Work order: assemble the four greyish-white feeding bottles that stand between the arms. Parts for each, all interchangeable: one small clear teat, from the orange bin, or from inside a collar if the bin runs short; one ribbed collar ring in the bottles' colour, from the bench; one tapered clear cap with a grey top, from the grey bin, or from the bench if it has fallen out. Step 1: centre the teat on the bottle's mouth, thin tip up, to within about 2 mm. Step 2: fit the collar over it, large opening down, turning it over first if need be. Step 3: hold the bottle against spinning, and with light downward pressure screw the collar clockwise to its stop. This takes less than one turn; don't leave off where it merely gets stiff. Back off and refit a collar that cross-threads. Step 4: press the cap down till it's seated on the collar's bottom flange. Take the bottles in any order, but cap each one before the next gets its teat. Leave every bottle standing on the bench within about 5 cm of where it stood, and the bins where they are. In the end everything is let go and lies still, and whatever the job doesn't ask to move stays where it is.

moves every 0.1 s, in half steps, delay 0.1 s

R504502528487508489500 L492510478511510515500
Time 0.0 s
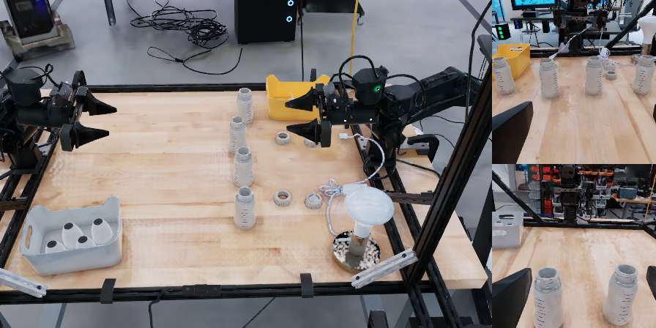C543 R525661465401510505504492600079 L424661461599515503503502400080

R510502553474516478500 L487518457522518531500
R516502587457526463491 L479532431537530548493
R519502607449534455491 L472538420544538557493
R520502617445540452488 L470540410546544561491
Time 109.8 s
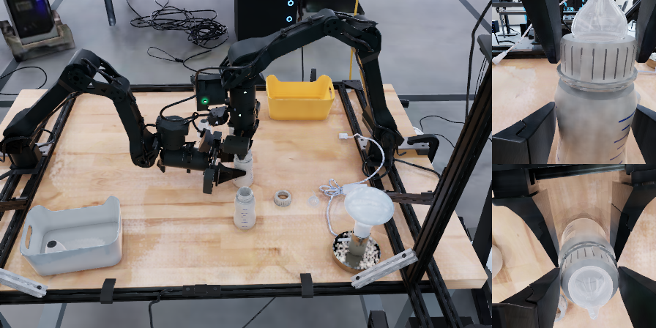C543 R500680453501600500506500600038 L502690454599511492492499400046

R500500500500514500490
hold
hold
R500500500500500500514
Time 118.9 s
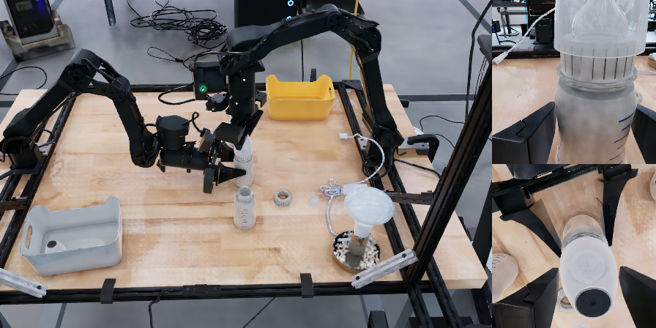C543 R500673454502600500537499593041 L502690454599511492492499400046

R500514500
R500512500
R500512500
R502510500
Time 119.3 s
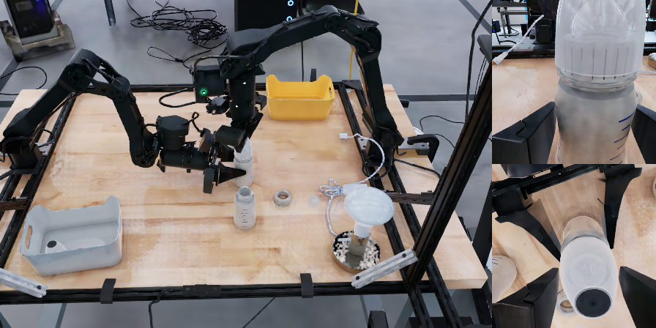C543 R500675454501600500537499593041 L502690454599511492492499400046

R502508500
R502510500
R504510502
R504512502
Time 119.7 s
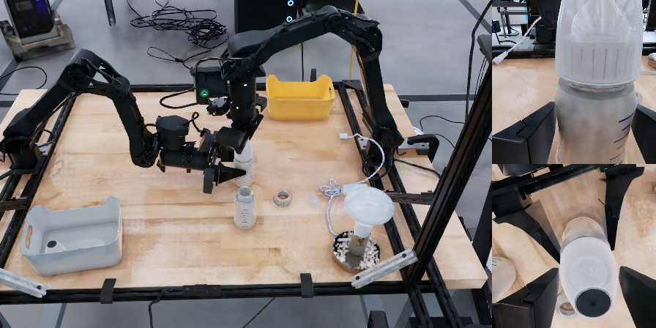C543 R500676454500600500537500593041 L502690454599511492492499400046

R506514502
R506516500
R500500500500500500490
R500500500
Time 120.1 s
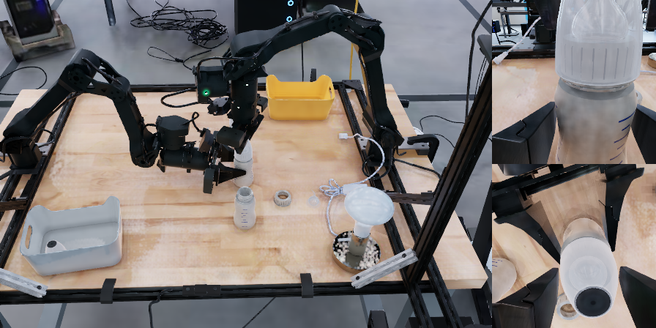C543 R500676454499600500537501593041 L502690454599511492492499400046

R500506500
R502504500
R502504500
R502506500500500498514
R502506500500500498513
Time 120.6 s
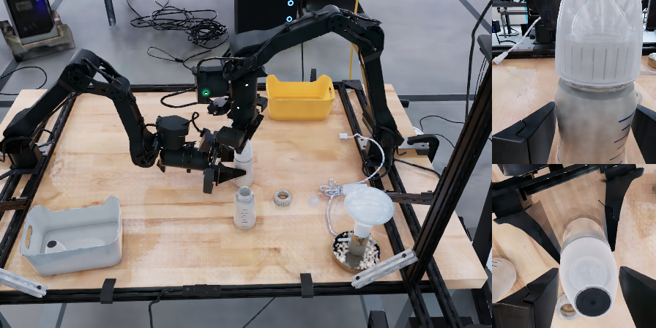C543 R500676454499600500537500593041 L502690454599511492492499400046

R502504500500500500512
hold
hold
hold
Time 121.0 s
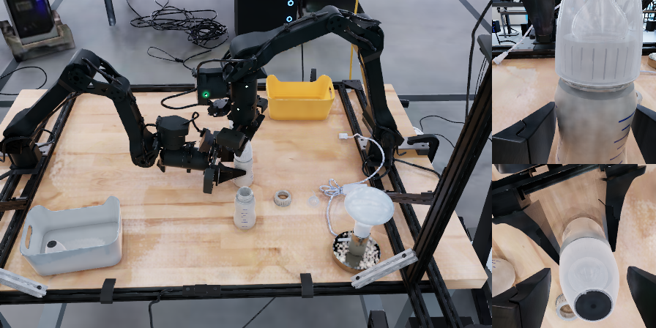C543 R500677454500600500537500593052 L502690454599511492492499400046

hold
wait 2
R500472500 L500500502500500500521
R500442500 L500500500502500500521
R517448491500492500500 L500500500500500500518
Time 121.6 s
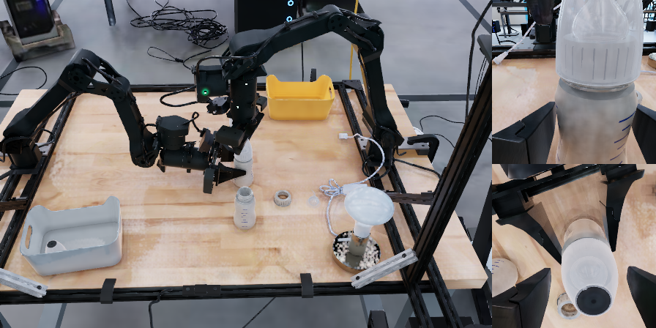C543 R500673454499600500537500593052 L502690454599511492492499400055

R537474483500484498500
R570520467500470498496 L470494500
R593548457500460498500 L440486502
R609566450502454498493 L412474480519512515500
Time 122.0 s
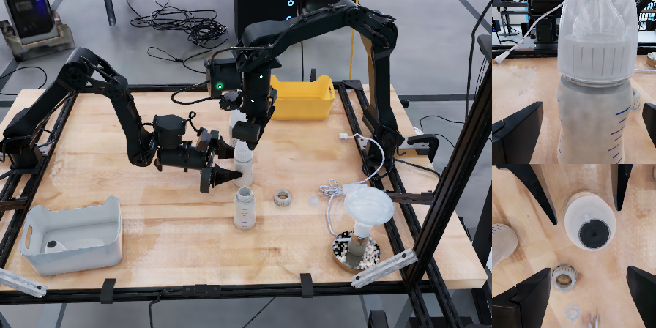C543 R510671449500600500524500597050 L499689454599511492492499400065

R611564448502452498495 L401464459536524528500
R611566450500452498493 L393460437549536535500
R609564450500454498495 L393458429551542537500
R586550462500464500495 L391464425551546539500
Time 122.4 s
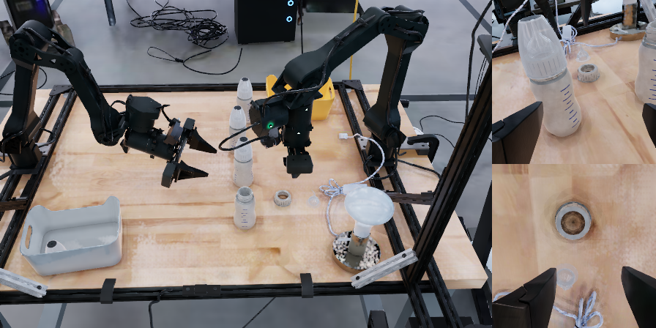C543 R533684440502600501491499600043 L479681446593532480473519406065

R564538472500474500500 L389468425551550537500
R529518486500488500500 L387482426547552535495
R510506495 L385492426544554533495
L384500424540558531494
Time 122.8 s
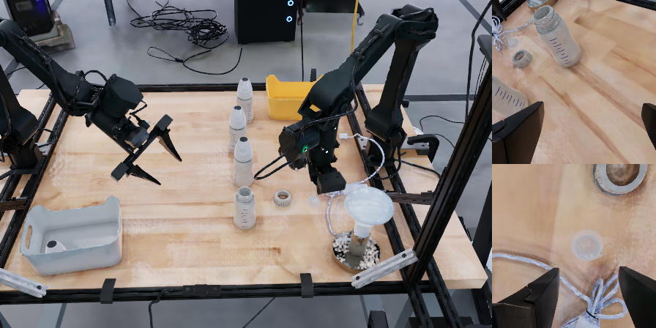C543 R544690435502600501475500597040 L454676429567566465432536437061

L384500424538562531500
L384506424534564530500
L383508426532564530500
L385520428528566530500
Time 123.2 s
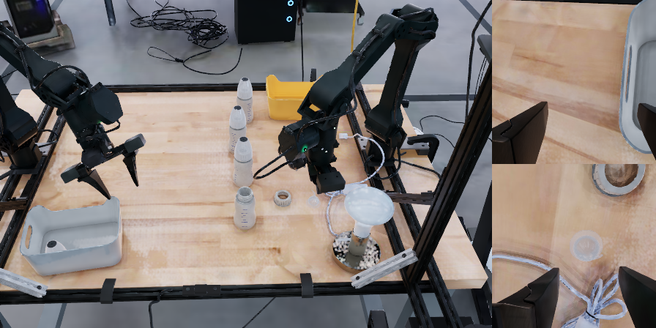C543 R544690435502600501475500597040 L433676415538584461408531476058

L387530428524568530500
L391536429518568531495
L393536431516566531495
L414530446512552525500
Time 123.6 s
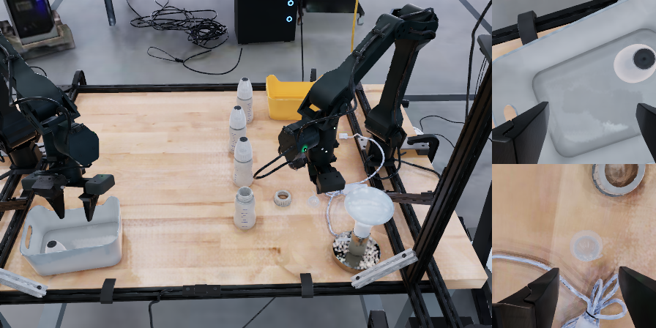C543 R544690435502600501475500597040 L411681401501594466404510525055

L437522460507538518500
L471512482503518510500
L492502495500506502500
hold
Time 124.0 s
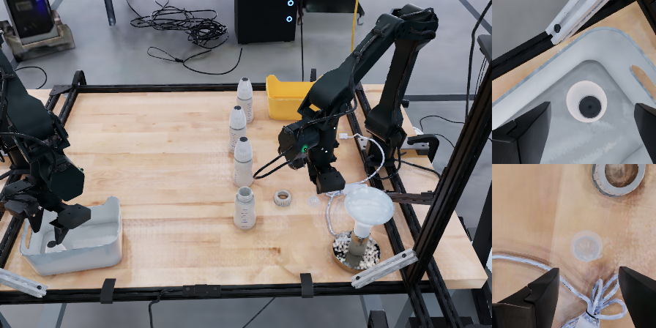C543 R543690435502600501475500597040 L400685394483594471411498546054

hold
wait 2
R500524502 L500522496
R498546502 L496544496500502500500
R498556502 L498554498
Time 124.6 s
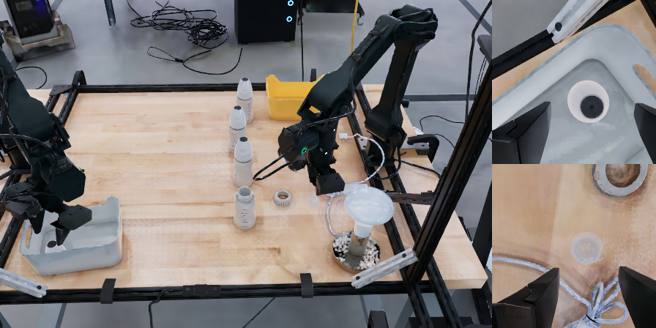C543 R543694435502600501476500597040 L400689394483594471411498546054

R500552502 L500550498
R500540502 L500538500
R500528500 L500528500
R500512500 L500512500
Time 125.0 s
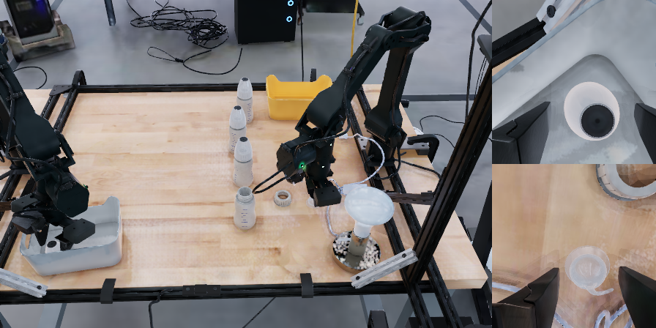C543 R543702435502600501476500597040 L400696394483594471411498546054

R502504502 L500504500
hold
hold
hold
R500500500500502500475 L500500498500500500460
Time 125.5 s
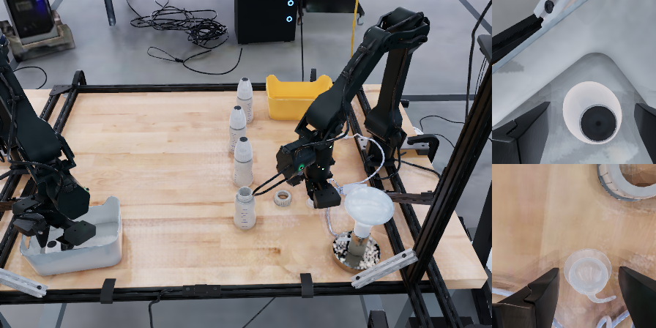C543 R543703436502600501476500597040 L400698394483594471411498546054

R500500500500502500475 L502500498500500500460
R500500500500500500484 L500500500500500500460
R500500500500500500492 L500500500500500500461
R500500500500500500492 L500500500500500500461
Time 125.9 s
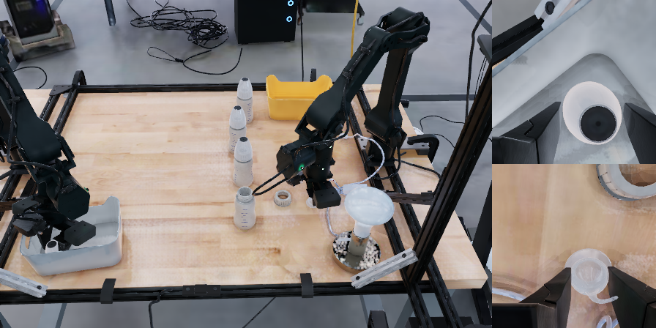C543 R543703436502600501476500597023 L400697394483594471411498546040

R500500500500500500492 L500500500500500500461
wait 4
R498478500 L500478500
R500456500 L500458500
R500466498 L500466500
R500490498 L500488502
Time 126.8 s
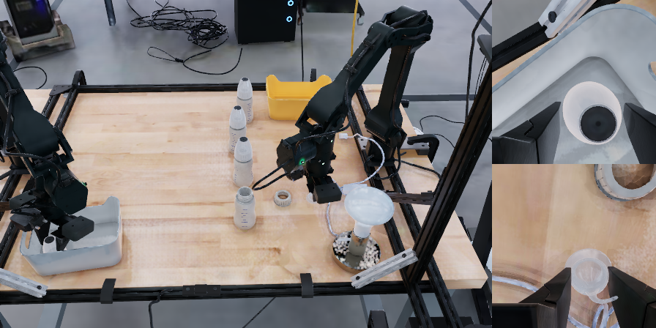C543 R543698435502600501476500597023 L400693394483594472411498546040

R500500500
hold
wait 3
L519480519500488500490
L537460538502476500490
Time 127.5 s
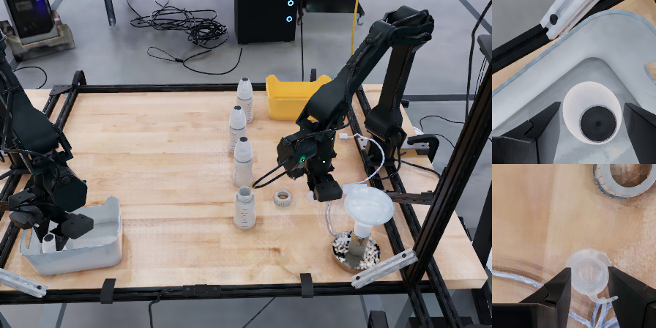C543 R543697435502600501476500597023 L401691394483594471411498546040

L558434560502462500490
L567420574502454500490
L576416581502448498490
L578420581504448500490
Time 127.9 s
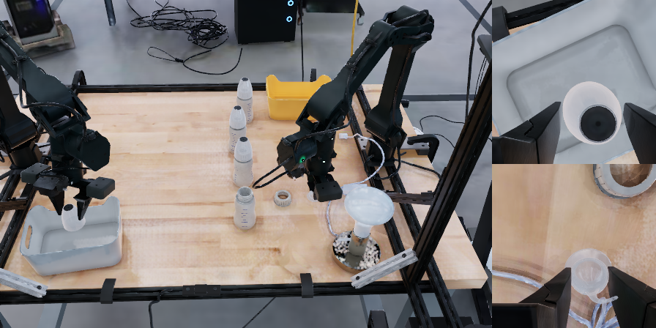C543 R543697435502600501476500597023 L412678406492595469402498520040

L584442588502448500490
L591462596502448500490
L593484602502448500490
L595496602500450498490
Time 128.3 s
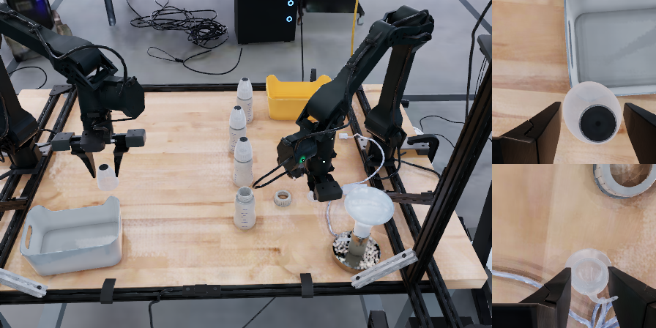C543 R543697435502600501476500597023 L432667427505595470402498480040

L593506600498450498490
L595512600500448498490
L591534596500448500490
L587554592498448500490
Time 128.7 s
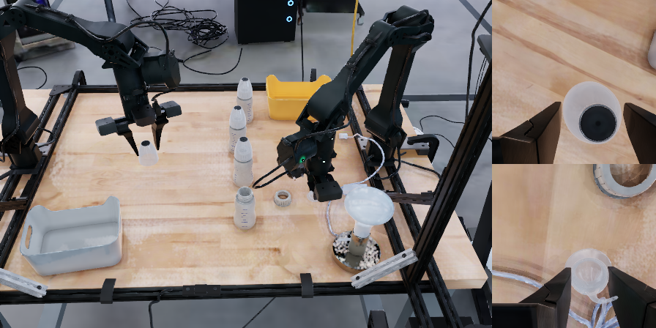C543 R543697435502600501476500597023 L448670444514595473413499450040

L582570587498450498490
L580574585498450498490
L567572572498456498490
L554568560498462498490
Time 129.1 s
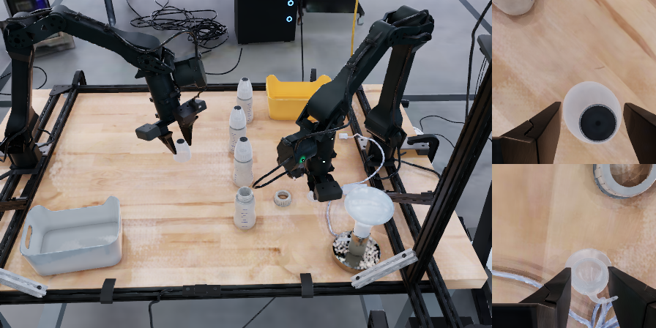C543 R543697435502600501476500597023 L464683461523595479436499423040

L530562534498478498490
L513558515498492500490
L502544502
L500532500
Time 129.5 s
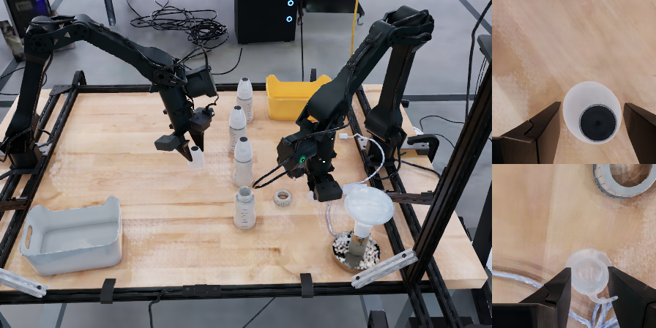C543 R543697436502600501476500597023 L470695468527594481447499415040

L498516500
L498506500
hold
hold
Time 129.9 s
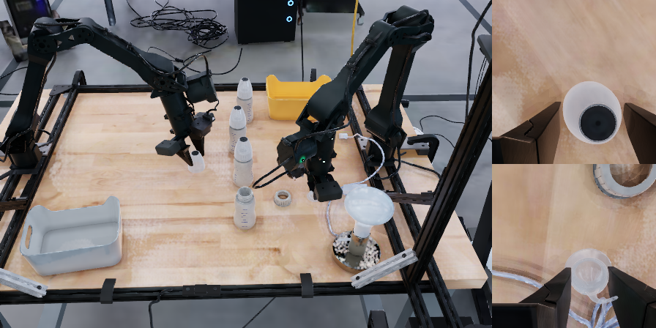C543 R543697436502600501476500597023 L469698468527595481447498415040

hold
L500500500500500500514
L500500500500500500512
L500500500500500500510
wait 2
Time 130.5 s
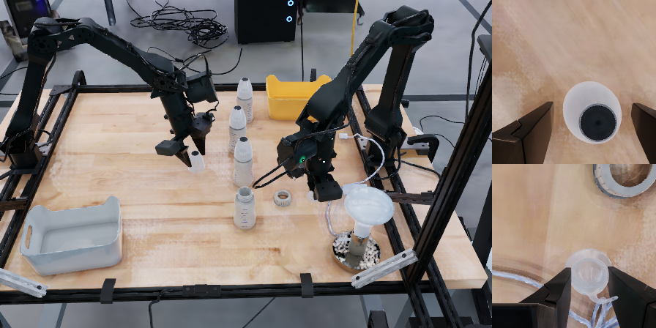C543 R543697436502600501476500597023 L469698468527595481447498415050

hold
L500476498
L502450498
L514450473499492482500
L523464450496484464500
L534478415488474443510
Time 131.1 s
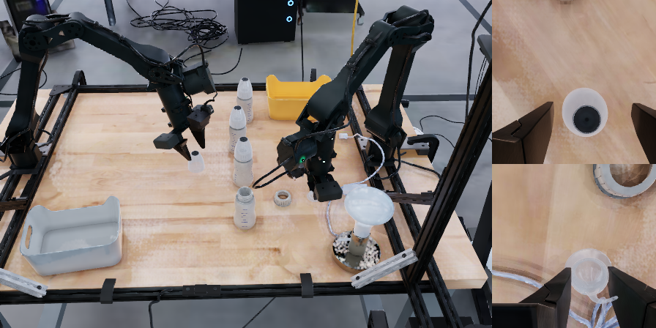C543 R543697436502600501476500597023 L472690462538591482451503413050

L545478397483470427510
L546480387475472422513
L546478389470476420508
L545478393467484422511
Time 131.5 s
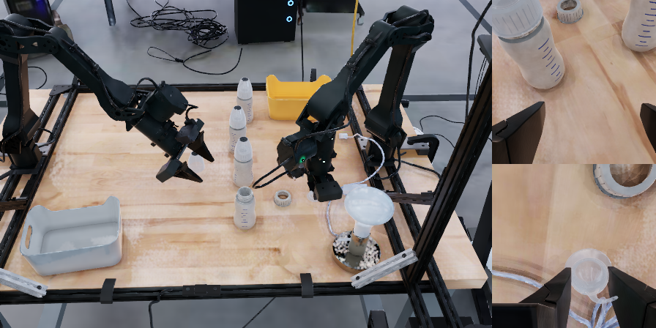C543 R543697436502600501476500597023 L480687444576562482470510405064

L541480393465490426507
L530482418470496442506
L522486442477498457500
L512494473489498481500
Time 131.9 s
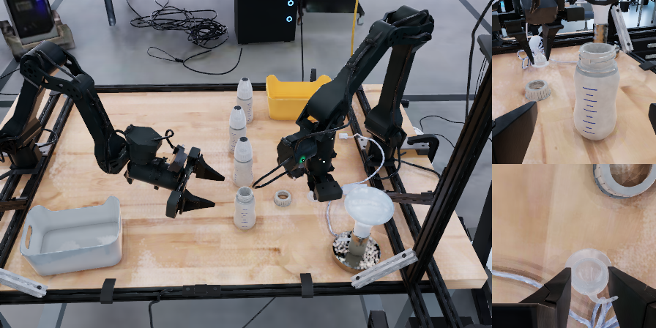C543 R543697436502600501476500597023 L487684425596517479479502402074

L505498492498498494500
hold
hold
hold
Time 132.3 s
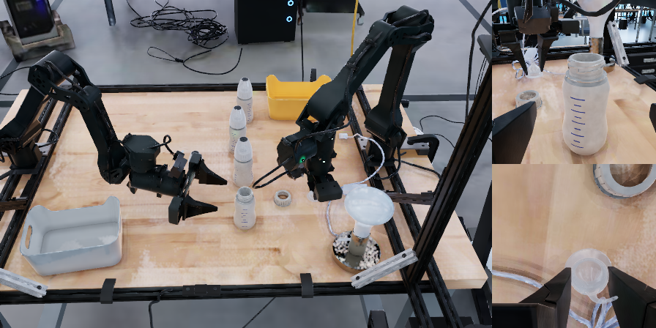C543 R543697436502600501476500597023 L489684422597512480479500402075

hold
L526512496500500500495
L548526493498500500495
L559528490498500500493
L561524488498502500495
L547512491
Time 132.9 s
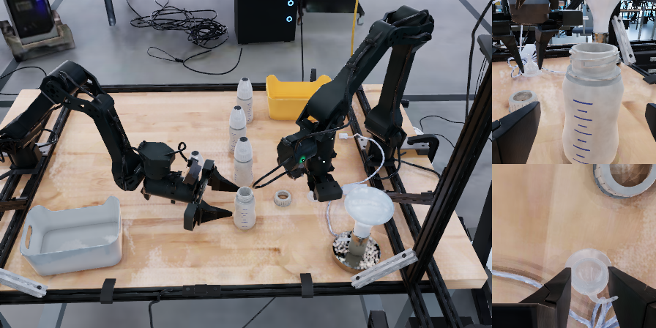C543 R543697436502600501476500597023 L498689421597511480480500402068

L532506492
L516502497500500500492
L504502498500500500492
L500502500500500500495
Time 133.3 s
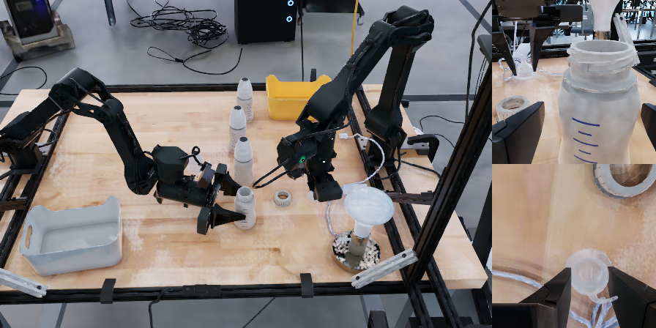C543 R543697436502600501476500597023 L503690420597511479479499402061

hold
hold
hold
L500500500500500500460
L500500500500500500460
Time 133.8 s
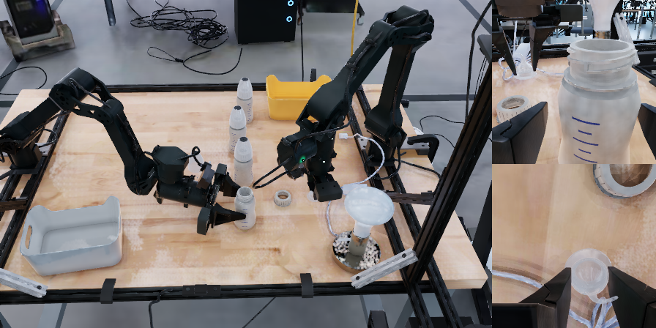C543 R543697436502600501476500597023 L503690420597511479479499402053

L500500500500500500460
L500500500500500500460
L500500500500500500460
hold
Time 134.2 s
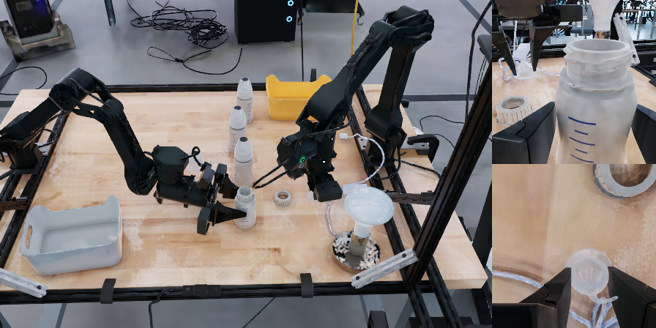C543 R543697436502600501476500597023 L503690420597511479479499402046

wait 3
R486470495500502500490
R473440490500504500490
R459406485500508500490
R451388481500510500490
